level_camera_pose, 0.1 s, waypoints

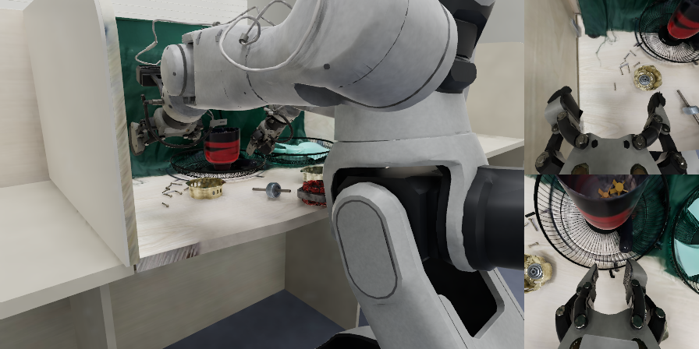R -19 216 1020, -47 76 46, 65 -5 76, 46. L -203 141 736, -44 58 69, 85 1 53, 119. Camera 298, 0 27 96, 100 -1 0
R495554505453576546565495576046 L449535434456558569585501553119

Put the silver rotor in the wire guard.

R501556482446580526550507586055 L449535434456558569584501554120
